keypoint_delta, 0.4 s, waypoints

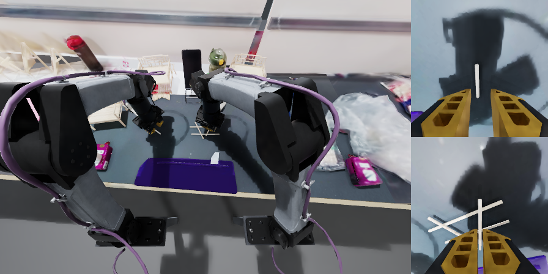R 17 531 315, -1 100 2, 91 2 -41, 3. L -209 534 319, 0 100 4, 61 -3 79, 22. Camera 563, 0 89 46, 100 0 0

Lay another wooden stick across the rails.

R500514499509500492500499496 L500520501503502488497498481
